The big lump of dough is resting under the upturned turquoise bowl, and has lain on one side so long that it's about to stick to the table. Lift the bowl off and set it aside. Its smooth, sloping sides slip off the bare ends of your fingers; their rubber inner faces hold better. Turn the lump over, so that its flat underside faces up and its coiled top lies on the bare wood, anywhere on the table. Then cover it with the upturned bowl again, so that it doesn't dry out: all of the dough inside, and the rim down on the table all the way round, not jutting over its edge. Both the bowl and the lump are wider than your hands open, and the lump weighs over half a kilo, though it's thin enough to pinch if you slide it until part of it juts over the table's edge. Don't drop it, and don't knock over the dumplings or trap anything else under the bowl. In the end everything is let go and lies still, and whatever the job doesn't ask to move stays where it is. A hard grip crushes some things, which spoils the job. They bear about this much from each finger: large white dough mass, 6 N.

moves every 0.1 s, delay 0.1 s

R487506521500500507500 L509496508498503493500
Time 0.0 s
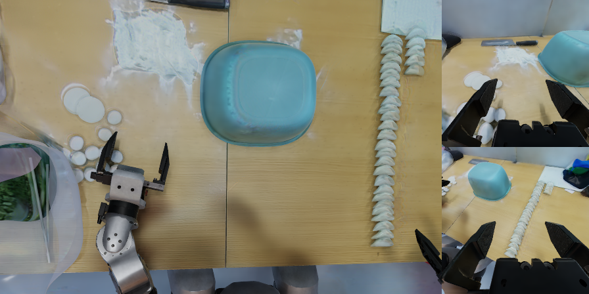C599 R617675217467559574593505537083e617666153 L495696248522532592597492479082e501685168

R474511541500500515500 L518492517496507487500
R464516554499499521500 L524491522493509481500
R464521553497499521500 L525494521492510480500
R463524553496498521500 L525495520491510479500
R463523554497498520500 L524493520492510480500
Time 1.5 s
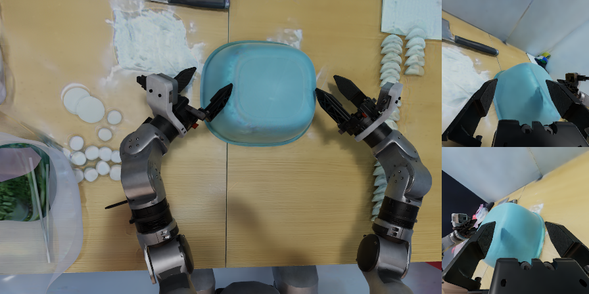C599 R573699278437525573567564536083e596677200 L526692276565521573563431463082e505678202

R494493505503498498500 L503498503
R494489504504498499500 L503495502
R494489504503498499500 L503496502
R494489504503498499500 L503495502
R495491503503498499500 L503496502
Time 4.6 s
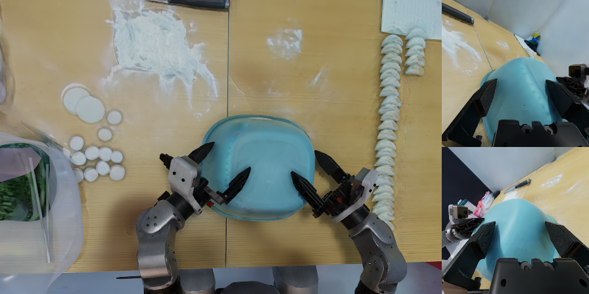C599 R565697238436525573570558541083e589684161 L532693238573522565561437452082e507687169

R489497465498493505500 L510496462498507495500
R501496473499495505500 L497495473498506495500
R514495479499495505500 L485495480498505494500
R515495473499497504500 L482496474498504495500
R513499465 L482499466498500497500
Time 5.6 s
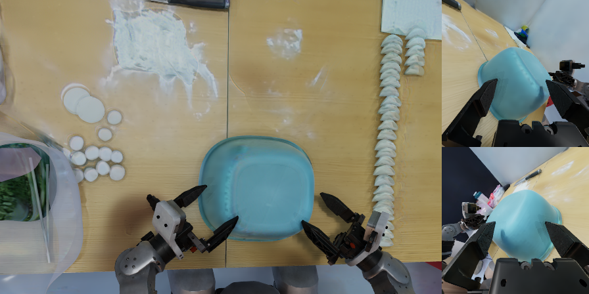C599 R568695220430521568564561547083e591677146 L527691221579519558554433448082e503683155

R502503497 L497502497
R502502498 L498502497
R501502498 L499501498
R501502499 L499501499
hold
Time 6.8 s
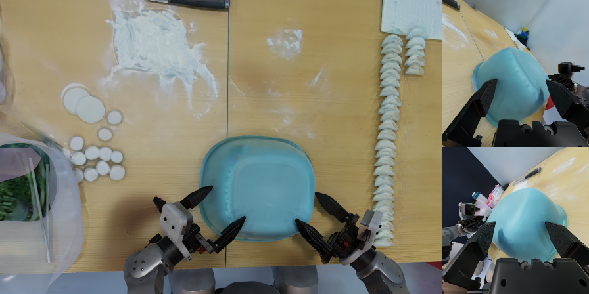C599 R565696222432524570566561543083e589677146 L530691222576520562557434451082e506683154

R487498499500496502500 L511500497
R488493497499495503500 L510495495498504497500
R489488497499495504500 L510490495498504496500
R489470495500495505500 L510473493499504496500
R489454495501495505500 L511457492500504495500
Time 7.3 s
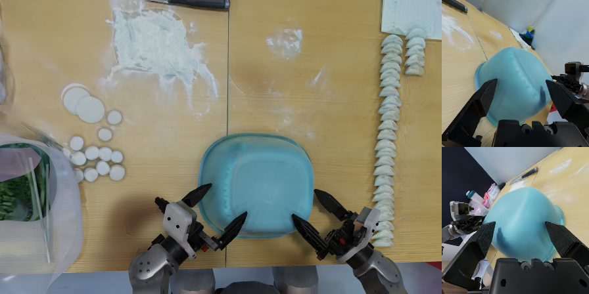C599 R565694222434528569568560541083e590679149 L530689222574523563560435454082e506684157

R488446501502495505500 L511449498501504496500
R488450505501495504500e526512538 L511453502499504496500
R486462523502495503500e528511550 L513467519500504498500
R487476540502496504500 L511481537499502496500
R487492554499497505500 L513489551499501495500e486495544
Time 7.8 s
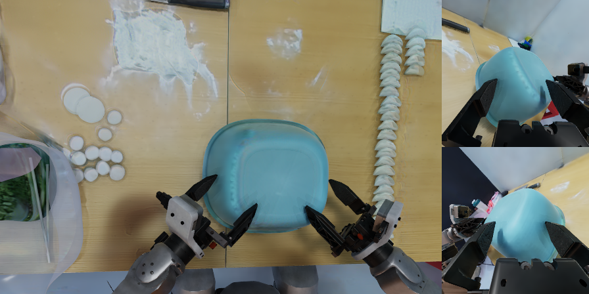C599 R565677237436525573569559541083e597682167 L531672235570520568562435456082e501685175

R487500558498497505500 L513500555497500496500e487491536
R487502561498497503500e504493555 L514503559498500497500
R488502562499497503500e504488552 L516501561499500496500
R486503561499496503500 L515503559499500497500
R485502561500497503500 L514503559499499498500
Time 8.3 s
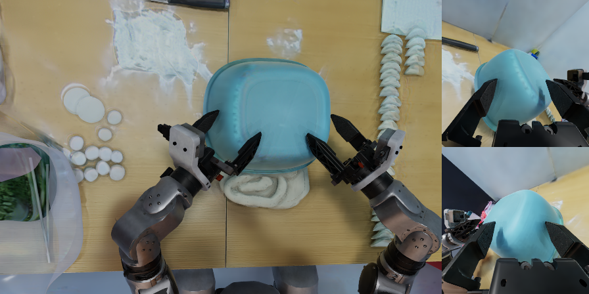C599 R565679266439526575571560537083e599680190 L532673263564521574565433463083e499681193

R485508553500496502500 L515510551499500498500
R486511546500496502500 L515514544500501499500
R486523526500496502500 L514526524500503499500
R486529510501495503500 L514532509501505499500
R487526502503495503500 L514530500502505498500
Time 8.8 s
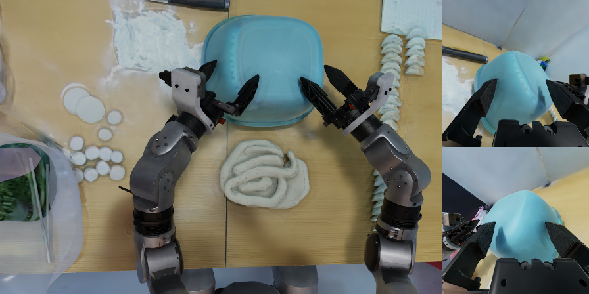C599 R565690280440528575572561534083e598675200 L532683277561523576566433467082e501677202

R487521501504495503500 L514525500503505498500
R488513501504495502500 L512517500503505498500
R489510500503495502500 L511513500503505499500
R495508499500495501500 L505509498500505500500
R501506499498496501500 L500507498499505500500
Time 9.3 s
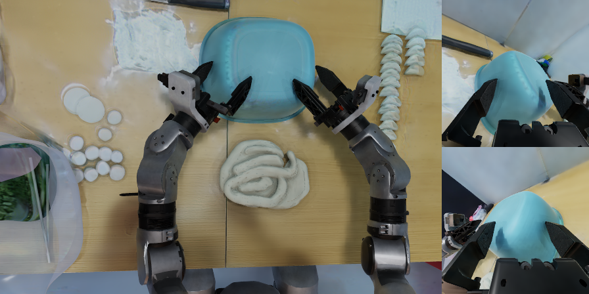C599 R566696281438521575569561539083e598676200 L531691278562517576564433463083e501678201

R504505498497496500500 L495506498497504501500
R508503500498497500500 L491505499498503501500
R505499502 L495501500
R504497503 L498496503
R502497503 L500493504
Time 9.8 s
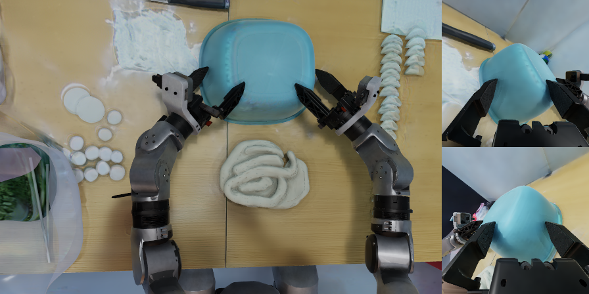C599 R566699279435523572566563540083e598675201 L530694276565521573562431464083e500677201

R502497503 L500493504
R502497504 L500492504
R502497504 L500492504
R502497503 L500493503
R501496502 L500496502
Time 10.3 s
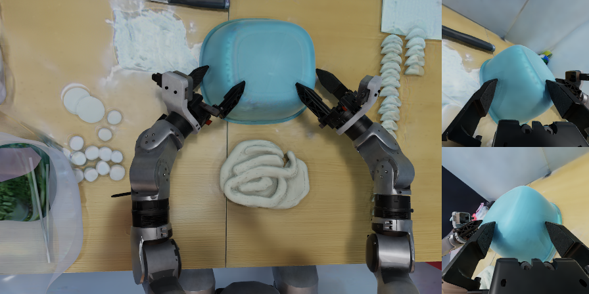C599 R567699279435523572567563540083e599675201 L530693277565520573563432462083e500677201

R500496502 L500498501
R500497502
R499497501
R500498501
hold
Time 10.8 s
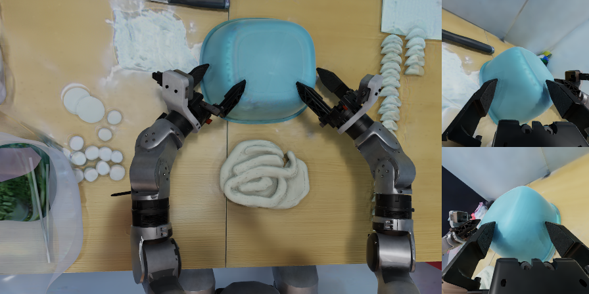C599 R567698280435524572567562540083e600674201 L530693277565520573563432462082e499677201

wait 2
R512489496 L487490497
R525478493 L474480493
R523480467 L477481467
R515489444 L486490443
R505497428502493498500 L497498429502507501500
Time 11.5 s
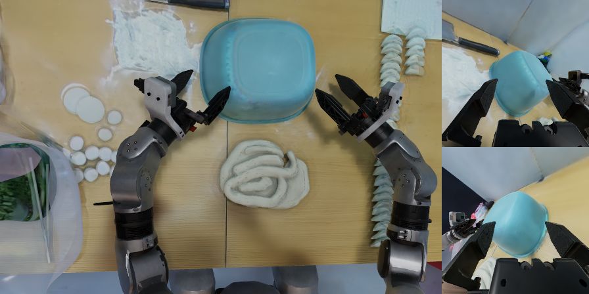C599 R576696269436527572568563537083e606675193 L522691267565523573564432464082e493677194

R503493430508487494500 L500494431508514506500
R500500439512476487500 L505501441514526512500
R499506448516469482500 L508507451518534517500
R500515459517465478500 L507516463519539522500
R500520463516464478500 L506522468517540523500
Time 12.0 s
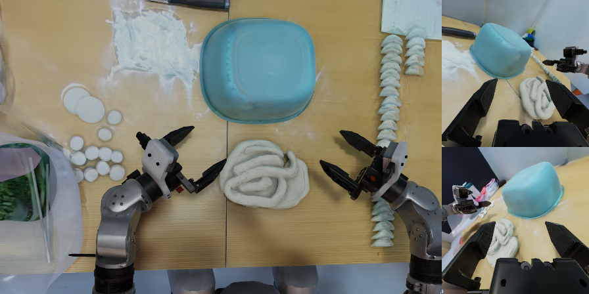C599 R577696244419530551559540570083e615674176 L523691243584524548553455429082e485677179

R502523467515465477500 L505524472516540523500
R503523468515465476500 L504526472516540523500
R504524469514465476500 L503527472516539523500
R505524469514465476500 L502527473516539524500
R504517479509477484500 L499519481510525516500
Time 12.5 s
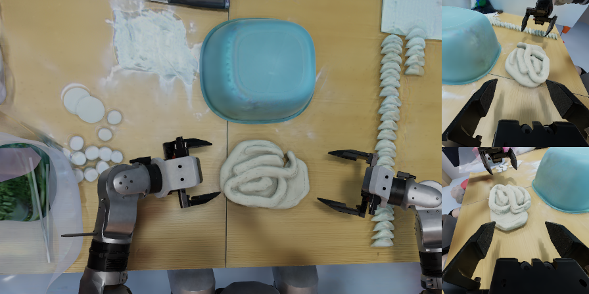C599 R577706230416554511515503599083e619669178 L526699233587550499503493400082e482672187

R504509489504490492500 L497511490504511508500
R503504497 L496505497
R503502499 L496503500
R503502499 L496502500
R503501499 L497501501
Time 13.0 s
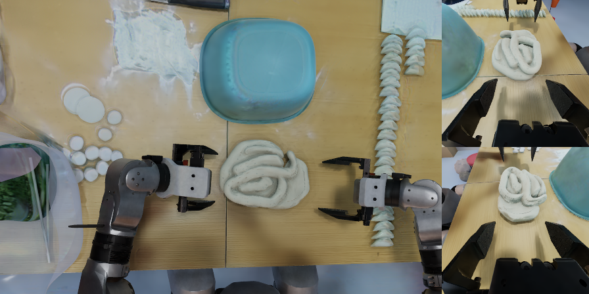C599 R577707228418557507509500600083e620669179 L526701231584554494496495400082e482672189

R503501499 L498500501
R502501500 L498500501
hold
hold
hold
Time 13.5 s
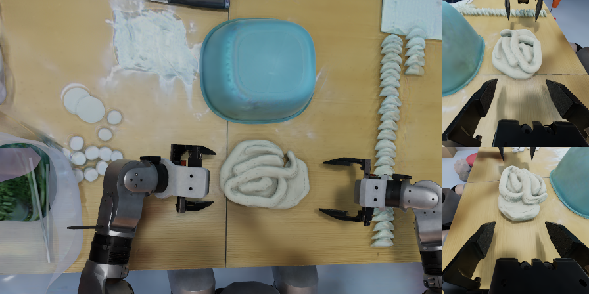C599 R578707228418557508510500600083e619670179 L525701231584554495497495400082e482672189

hold
R495513501 L506513500
R488525502500501501500 L512526499
R487525502 L513527498
R489518500 L511519498
R491512501 L510512499
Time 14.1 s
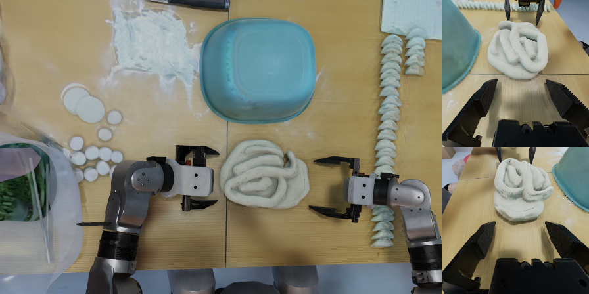C599 R574715229418557509511500599083e616672180 L529709231584554495498494400082e485674189

R489510501 L511510499e502500505
R486507501500499500495 L514507498500501500495e501499504
R482505500500499500495 L518503496500501499495
R484502498499499499495 L517499496500501498495
R487500496499499499495 L514498496499502499495
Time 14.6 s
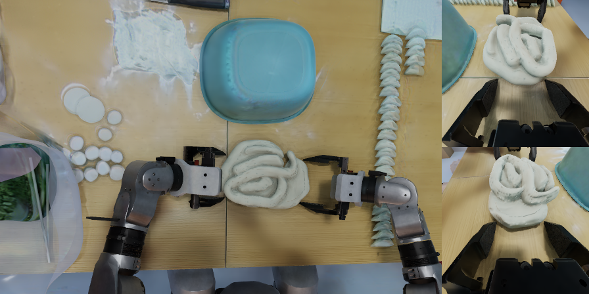C599 R569716230418557510512499599078e615674180 L533711231584555497500495400077e485675190

R492500496499499500495 L510498496499502499495
R493500496499498501495 L510498495500503499495
R492496497501498501508 L511494496502503498495
R491492499503498501500 L512489498504504498495
R491487501510498501500 L512485499511504497495
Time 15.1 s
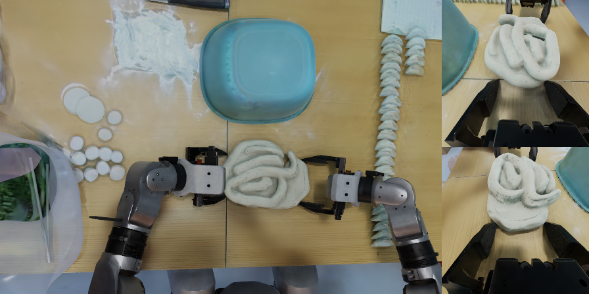C599 R570716230420559510512499599078e615674179 L533711231583556498501495400073e485674189

R490482504517497501500 L511481501517504495508
R489477509526496501500 L510477506526503494500
R488473514531495500500 L509473510532502494500
R487470519538494500500 L507472514538501494500
R486469523542492500500 L506471517542501494500
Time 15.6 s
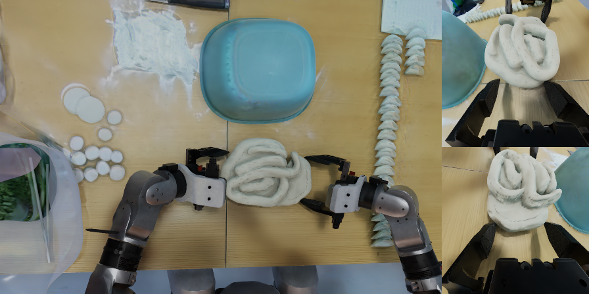C599 R569710234423557528510468594078e616673177 L533706234583552517503527404073e483674185

R485470525545492500500 L505472519545501495500
R485473524545491501500 L505475518546501495500
R485476521546491501500 L505478515546501496500
R485478518546491501500 L505481512546501497500
R487483511545492501500 L506485508544502498500
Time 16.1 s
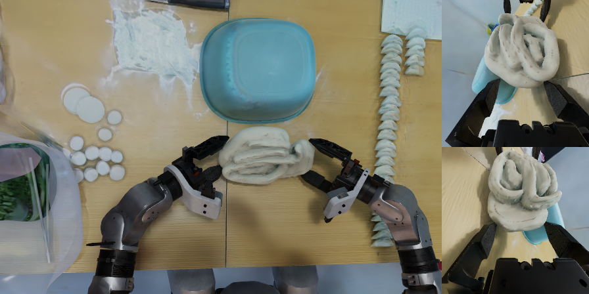C599 R567700248422532554500414550078e613675178 L531699244582525551508584446073e484677181

R488487507543493501500 L506490505543503498500
R491493493531492500500e490507502 L505496493530507503500
R493499482518491498500 L503502482518510508500
R496503476508489493500 L502506476508512513500
R499505478505489487500 L500510476504511516500
